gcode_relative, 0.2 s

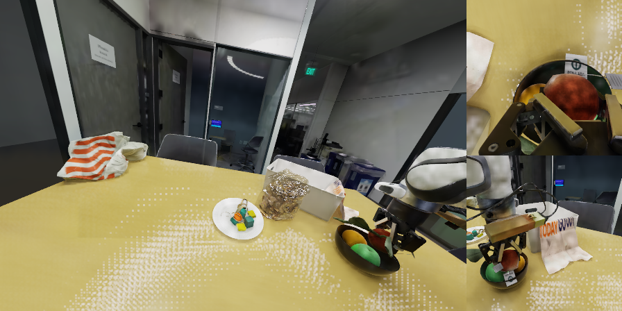R 373 -108 99, -1 1 -100, -93 37 1, 63. Camera 87 515 444, 94 -13 -32, -8 -98 17

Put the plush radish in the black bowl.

G91 G1 X0.5 Y0.0 Z-19.4 A-0.2 B-0.1 C0.6 S23.1
